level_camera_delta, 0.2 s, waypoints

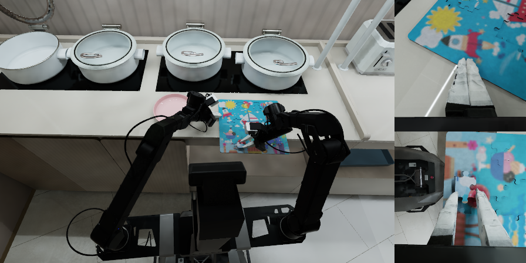R 203 780 445, -67 74 2, 1 -2 100, 26. L 109 794 611, 76 50 41, 47 1 -88, 0. Camera 809, 0 84 55, 100 0 0

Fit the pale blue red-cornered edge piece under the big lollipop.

R500503498498501499493 L500500500500500500500
